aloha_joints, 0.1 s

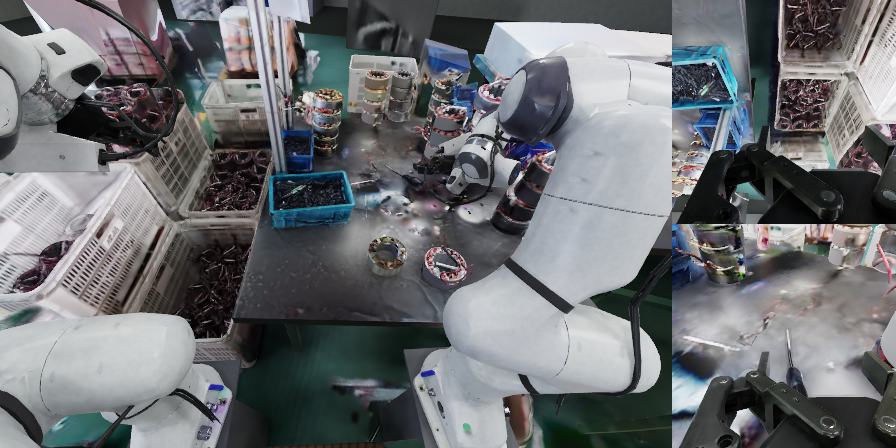R joints -16 32 -1 -112 112 136 36, 718 -405 118, 79 44 -43, 49 -87 1, 88. L joints 2 -64 7 -159 5 127 4, 353 361 410, 52 2 -85, -1 100 1, 88. Camera -103 2 708, 66 -6 -75, -6 -100 3
[0.043, -1.115, 0.123, -2.783, 0.085, 2.221, 0.064, 1.00, -0.280, 0.564, -0.019, -1.951, 1.949, 2.367, 0.624, 1.00]

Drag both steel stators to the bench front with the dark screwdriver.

[0.043, -1.115, 0.123, -2.783, 0.085, 2.221, 0.064, 1.00, -0.276, 0.519, -0.024, -2.009, 1.908, 2.380, 0.645, 1.00]
